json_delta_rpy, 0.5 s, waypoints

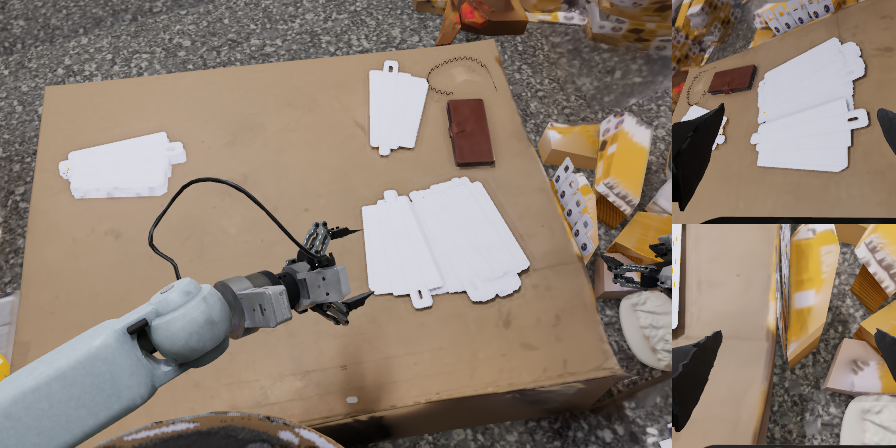R 432 -623 110, 72 6 -70, 6 -100 -2, 91. L 428 -137 263, 35 -80 -48, -86 -8 -50, 92. Camera 103 -36 1051, 45 -7 -89, -16 -99 0

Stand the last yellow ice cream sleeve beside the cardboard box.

{"right": {"position": {"x": -23.7, "y": 4.9, "z": 54.7}, "rotation": {"roll": 0.1, "pitch": 0.8, "yaw": 0.8}, "grip": 1.00}, "left": {"position": {"x": 0.0, "y": -0.1, "z": 0.1}}}
